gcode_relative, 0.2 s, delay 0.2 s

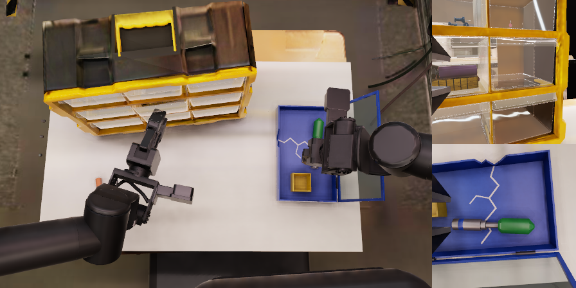R 290 -190 84, 2 -1 -100, -12 -99 1, 29. L 374 173 157, 94 -30 -15, -14 4 -99, 29. Camera 164 49 975, 18 0 -98, -1 -100 0

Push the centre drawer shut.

T1 G91 G1 X0.1 Y-1.1 Z-0.4 A0.0 B0.2 C-0.2 S30.3
T2 G91 G1 X0.1 Y-0.4 Z0.1 A0.0 B0.0 C0.0 S29.4
